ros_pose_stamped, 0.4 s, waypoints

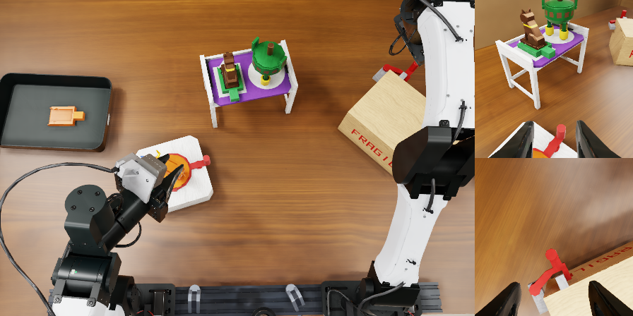R 482 -359 205, 18 -47 -86, -94 -34 -1, 49. L 239 140 200, 76 -58 -30, -61 -80 -1, 31. Camera 29 22 903, 30 0 -95, -1 -100 0
right_pose: {position: {x: 0.4816, y: -0.3592, z: 0.2049}, orientation: {x: 0.790, y: -0.555, z: 0.216, w: 0.145}}
right_gripper: {position: 0.0488}
left_pose: {position: {x: 0.2394, y: 0.1405, z: 0.2001}, orientation: {x: 0.764, y: -0.260, z: 0.560, w: 0.187}}
left_gripper: {position: 0.0311}

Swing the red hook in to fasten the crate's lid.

right_pose: {position: {x: 0.4811, y: -0.3587, z: 0.2025}, orientation: {x: 0.790, y: -0.555, z: 0.214, w: 0.145}}
right_gripper: {position: 0.0495}
left_pose: {position: {x: 0.2393, y: 0.1402, z: 0.2002}, orientation: {x: 0.764, y: -0.260, z: 0.561, w: 0.187}}
left_gripper: {position: 0.0300}
